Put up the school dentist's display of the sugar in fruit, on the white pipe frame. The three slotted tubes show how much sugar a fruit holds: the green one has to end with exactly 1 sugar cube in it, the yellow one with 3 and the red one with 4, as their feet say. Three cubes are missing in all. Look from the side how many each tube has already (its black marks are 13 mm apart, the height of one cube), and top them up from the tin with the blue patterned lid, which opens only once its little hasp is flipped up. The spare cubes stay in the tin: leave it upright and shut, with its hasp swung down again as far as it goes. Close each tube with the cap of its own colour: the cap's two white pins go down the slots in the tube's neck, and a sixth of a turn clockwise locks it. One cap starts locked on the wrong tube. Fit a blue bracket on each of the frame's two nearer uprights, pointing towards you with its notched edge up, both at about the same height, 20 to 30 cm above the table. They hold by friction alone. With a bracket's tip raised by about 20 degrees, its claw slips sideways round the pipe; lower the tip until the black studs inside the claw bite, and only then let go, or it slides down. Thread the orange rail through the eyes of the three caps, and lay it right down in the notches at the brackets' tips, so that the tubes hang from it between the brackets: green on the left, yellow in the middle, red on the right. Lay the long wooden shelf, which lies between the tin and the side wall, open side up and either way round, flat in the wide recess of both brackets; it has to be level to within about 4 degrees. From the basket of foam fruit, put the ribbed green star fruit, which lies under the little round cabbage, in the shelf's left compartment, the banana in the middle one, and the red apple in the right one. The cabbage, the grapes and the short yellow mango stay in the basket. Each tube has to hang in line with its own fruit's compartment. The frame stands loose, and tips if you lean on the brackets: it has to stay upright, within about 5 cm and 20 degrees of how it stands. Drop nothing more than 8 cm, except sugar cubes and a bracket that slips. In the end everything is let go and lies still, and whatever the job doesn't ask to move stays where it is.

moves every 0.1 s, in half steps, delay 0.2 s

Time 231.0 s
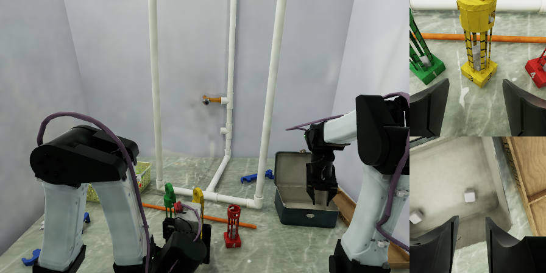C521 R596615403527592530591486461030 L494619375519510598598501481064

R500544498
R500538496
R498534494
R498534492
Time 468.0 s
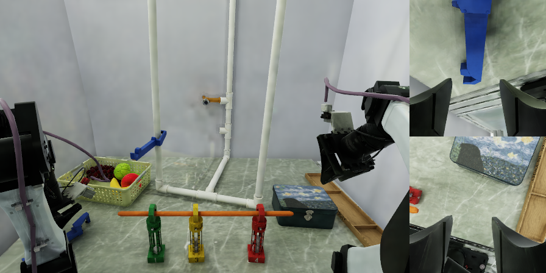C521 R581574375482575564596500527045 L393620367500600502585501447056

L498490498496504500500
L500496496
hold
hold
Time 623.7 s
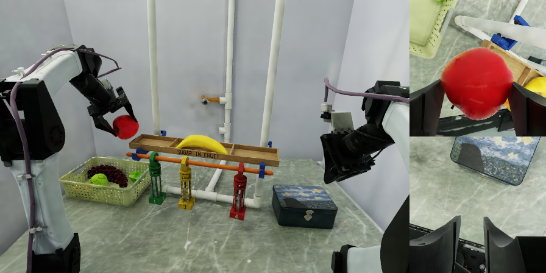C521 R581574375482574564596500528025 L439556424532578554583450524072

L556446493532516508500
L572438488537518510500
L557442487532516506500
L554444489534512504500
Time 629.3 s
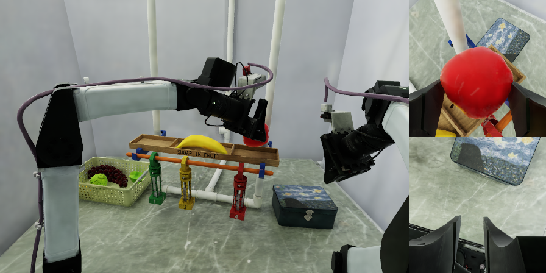C521 R581574375482574564596500528025 L539555402577539550554500416072

L498512502
L500510502
L500510502
L500510502
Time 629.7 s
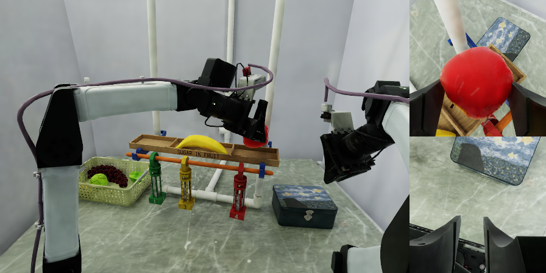C521 R581574375482574564596500528025 L538555402577540549554500416072

L500510502
L500510502
L500508502
L500508502
L500508502
L500508502
L500508500
L500508500
L500504500
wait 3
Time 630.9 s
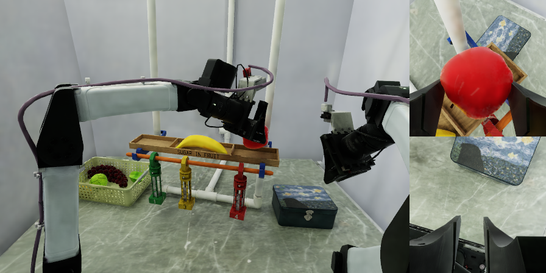C521 R581574375482574564596500528025 L538556402577541549554500416072

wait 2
L500504500
L500510500
L500510500
L502512500
L502506500
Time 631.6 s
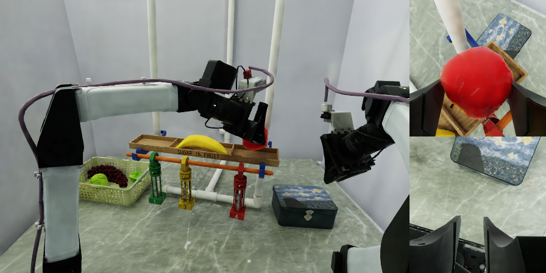C521 R581574375482574564596500528025 L538559401576543549554500416072

L504506502
L504504502504500494500
L506496502504500492500
L506492502506500492500
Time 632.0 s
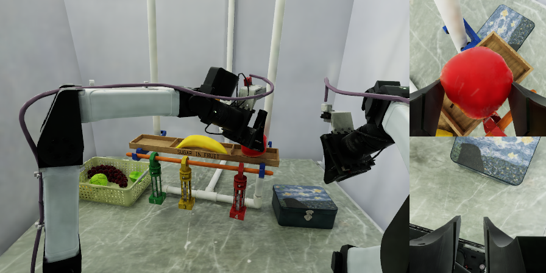C521 R581574375482574564596500528025 L538563401575545548554500416072

L504496500504500492500
L502500500504500494500
L500506498504500494500
L500500500500500500500
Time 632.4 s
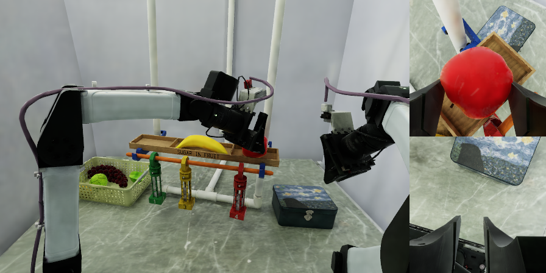C521 R581574375482574564596500528025 L539564402576543549554500416072

L500500500500500500500
hold
hold
L500500500500500502517
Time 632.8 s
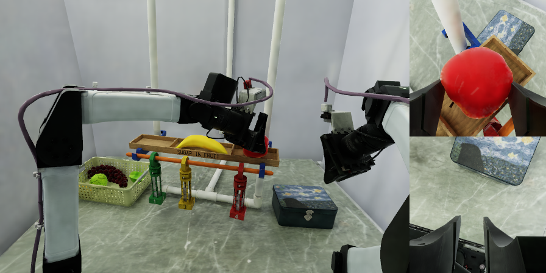C521 R581574375482574564596500528025 L539564402577541549554500416072

L500500500498500502517
L500500500498500502514
L502494500
L502484502
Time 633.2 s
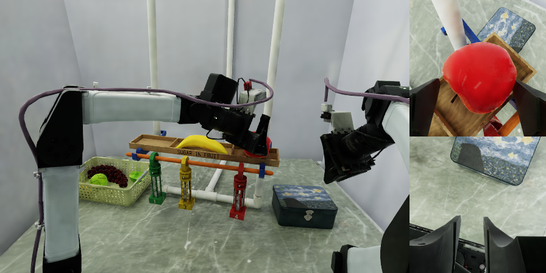C521 R581574375482574564596500528025 L539566402576544549554500416088

L502480502504500494500
L502484502
L502488500
L500488502
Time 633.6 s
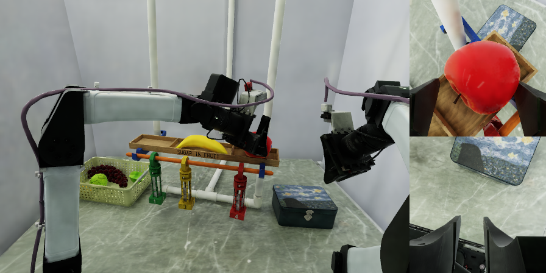C521 R581574375482574564596500528025 L539565402576544549554500416088

L500486500
L500484500
L494472496
L488460493
L479438487
L469422481
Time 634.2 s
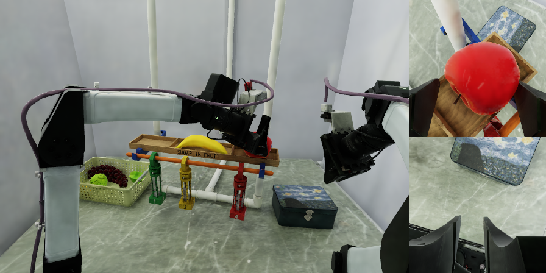C521 R581574375482574564596500528025 L539564402576543549554500416088

L459410476498498498500
L451408472496494500500
L437428481486482497500
L425454488476470495500
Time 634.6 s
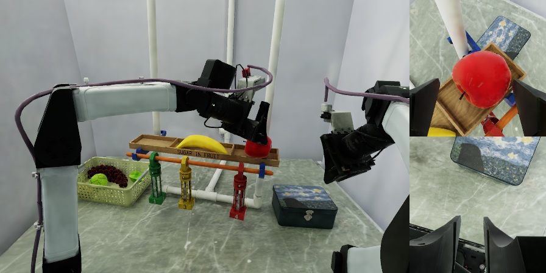C521 R581574375482574564596500528025 L537551401578539550554500416088

L406486501472464495500
L396498511472462493500
L393502521474462493500
L391516523474462495500
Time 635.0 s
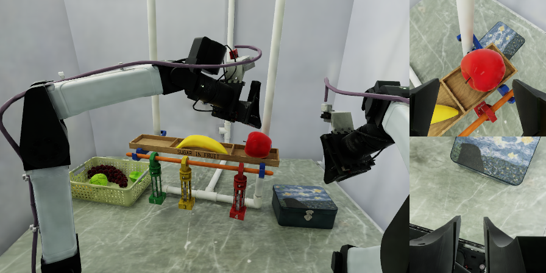C521 R581574375482574564596500528025 L528543400574539555563491423088

L397530523474466497500
L397542523472468499500
L417542516476474501500
L419538514476476501500
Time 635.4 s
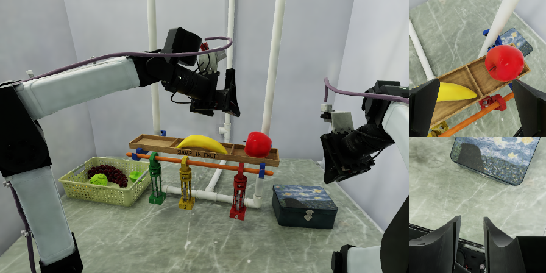C521 R581574375482574564596500528025 L513540405566539565574481436088

L418538512476478499500
L407542517474476499500
L418542512476480499500
L424540506476482497500
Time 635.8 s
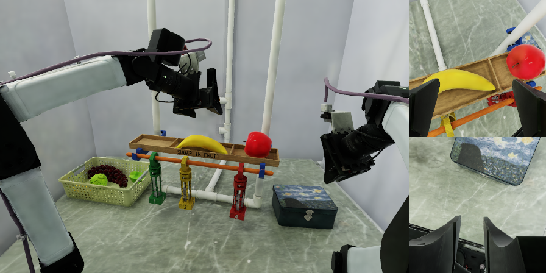C521 R581574375482574564596500528025 L500541410557542571582475449088

L426542504474482497500
L414546508472480495500
L426544506474484497500
L430548503474484495500
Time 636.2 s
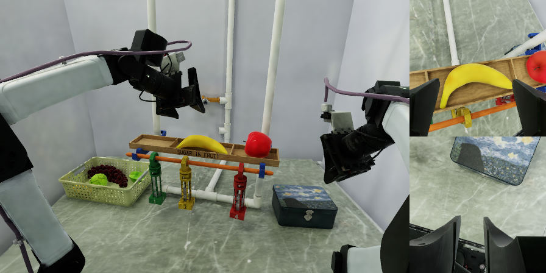C521 R581574375482574564596500528025 L489542413551544574586470459088

L432548501472486495500
L420552508470482493500
L432548503472484495500
L436550501472484493500
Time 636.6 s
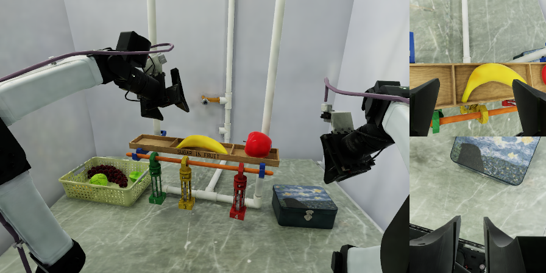C521 R581574375482574564596500528025 L477543418544547576589464471088

L436552499472486493500
L424556506470482491500
L434552503472484491500
L442556503470486491500
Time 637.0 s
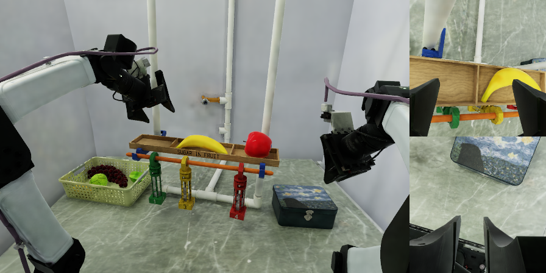C521 R581574375482574564596500528025 L463546422536552578590459486088

L444564505467486490500
L435570513465482488500
L446566511469484489500
L451568512467484488500
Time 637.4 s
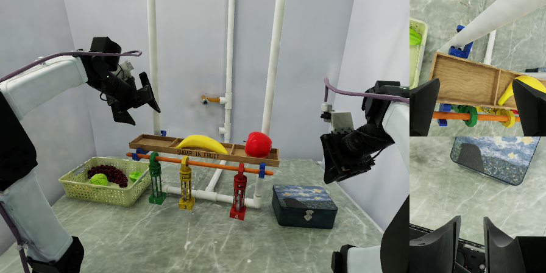C521 R581574375482574564596500528025 L451549425529556578589454499088

L453570512467484486500
L441578519465480484500
L455566512469484487500
L461568512471486485500
